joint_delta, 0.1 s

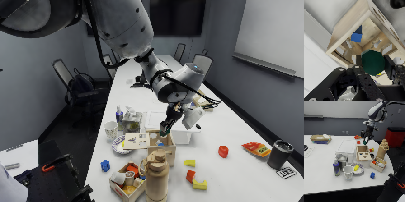R joints -44 40 29 -107 0 137 -115, 604 -118 214, 1 32 -95, -100 -7 -3, 40. Camera 156 -482 666, 62 64 -46, 72 -69 0

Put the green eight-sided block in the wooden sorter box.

R502518507523508468500460
